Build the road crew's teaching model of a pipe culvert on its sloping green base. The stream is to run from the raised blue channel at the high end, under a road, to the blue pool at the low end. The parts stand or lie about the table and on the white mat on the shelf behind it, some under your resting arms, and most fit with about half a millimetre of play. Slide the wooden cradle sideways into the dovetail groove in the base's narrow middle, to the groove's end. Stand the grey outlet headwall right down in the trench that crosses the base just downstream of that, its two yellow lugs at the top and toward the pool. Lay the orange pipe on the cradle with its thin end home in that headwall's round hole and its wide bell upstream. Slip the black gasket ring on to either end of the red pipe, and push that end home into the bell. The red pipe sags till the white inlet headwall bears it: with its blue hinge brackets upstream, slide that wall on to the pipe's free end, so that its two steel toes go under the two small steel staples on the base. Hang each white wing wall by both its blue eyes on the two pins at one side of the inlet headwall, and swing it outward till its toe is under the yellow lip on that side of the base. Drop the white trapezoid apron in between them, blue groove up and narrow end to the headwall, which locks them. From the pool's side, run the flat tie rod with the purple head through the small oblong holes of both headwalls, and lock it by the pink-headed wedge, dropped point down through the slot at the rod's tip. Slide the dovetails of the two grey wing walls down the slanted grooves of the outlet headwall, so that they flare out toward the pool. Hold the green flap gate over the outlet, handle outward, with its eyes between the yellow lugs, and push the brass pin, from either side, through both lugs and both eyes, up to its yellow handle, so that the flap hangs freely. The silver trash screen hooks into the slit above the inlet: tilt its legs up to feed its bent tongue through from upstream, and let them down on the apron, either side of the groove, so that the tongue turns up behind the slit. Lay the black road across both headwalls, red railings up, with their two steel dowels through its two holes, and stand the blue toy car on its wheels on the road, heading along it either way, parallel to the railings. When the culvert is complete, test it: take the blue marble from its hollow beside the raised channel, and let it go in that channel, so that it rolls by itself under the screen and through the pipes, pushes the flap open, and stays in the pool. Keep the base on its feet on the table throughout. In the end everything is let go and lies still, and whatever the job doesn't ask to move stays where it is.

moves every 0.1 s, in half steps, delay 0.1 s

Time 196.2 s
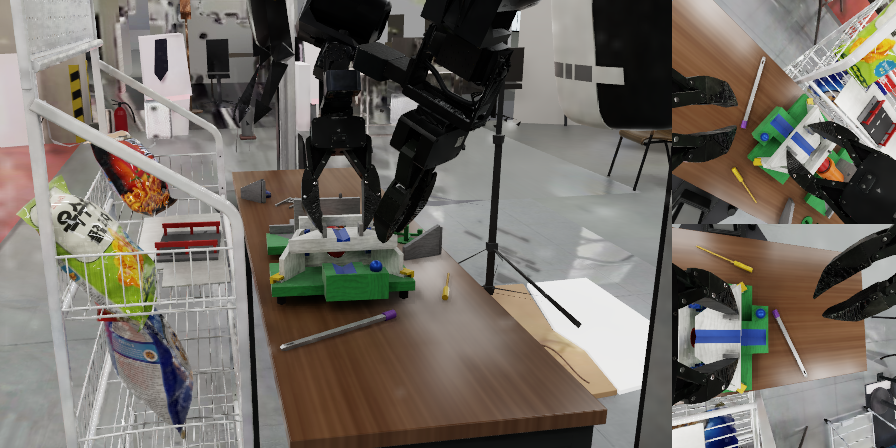C516 R502580505505592461401500488060e528478595 L517571477472591531564494577026e596473418

R498508500e502516504
hold
hold
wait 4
R498504504
R498510506498502500490
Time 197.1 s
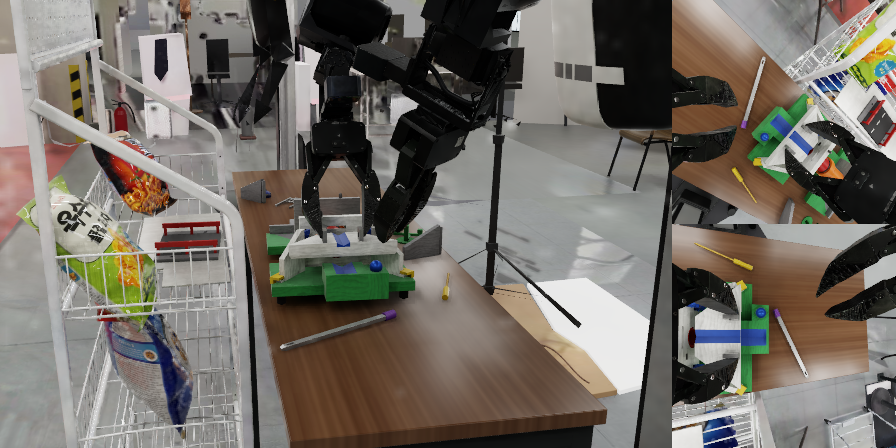C516 R502582505504592461401500488060e528481596 L517571477472591531564494577026e596473418

R498512508
R500514510
R502510508
R502510512
R502506506
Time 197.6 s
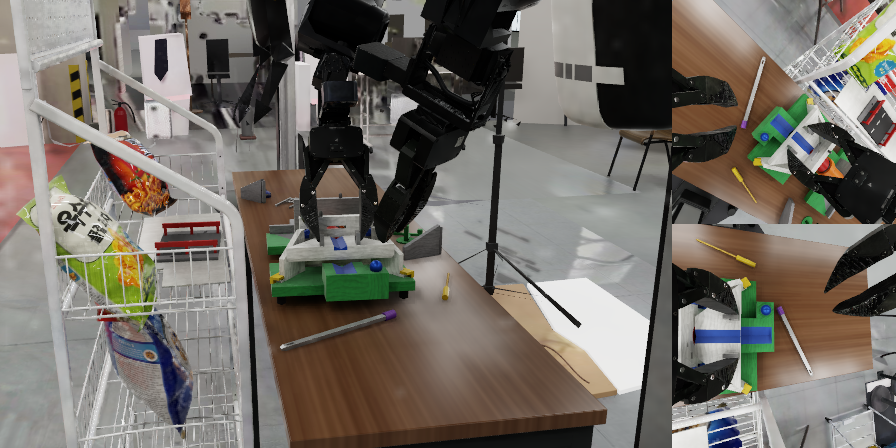C516 R501584507504592461401500489060e528482598 L517571477472591531564494577026e596473418

R502502502
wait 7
R500502500
R500504500
R500506500
R502508500
R500506500
R500506498
